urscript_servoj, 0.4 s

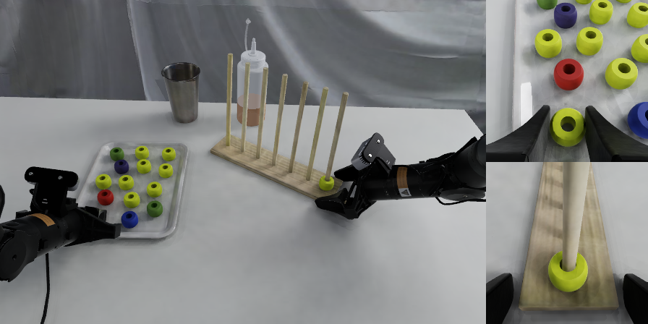R joints -15 131 -63 -89 -48 36, 432 -177 12, 39 72 -58, 87 -50 -2, 86. L joints -10 102 -16 0 -39 -2, 327 257 21, 77 -8 -63, -11 -99 0, 28. Camera -62 -20 513, 74 3 -67, 5 -100 2
servoj([-0.2691, 2.2873, -1.0921, -1.5580, -0.8414, 0.6308]) # right
rq_move(35) # right
servoj([-0.1680, 1.7781, -0.2847, -0.0030, -0.6852, -0.0404]) # left
rq_move(184) # left

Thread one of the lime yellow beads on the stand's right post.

servoj([-0.2691, 2.2886, -1.0921, -1.5561, -0.8414, 0.6293]) # right
rq_move(95) # right
servoj([-0.1648, 1.7027, -0.2985, 0.0012, -0.5959, -0.0418]) # left
rq_move(223) # left
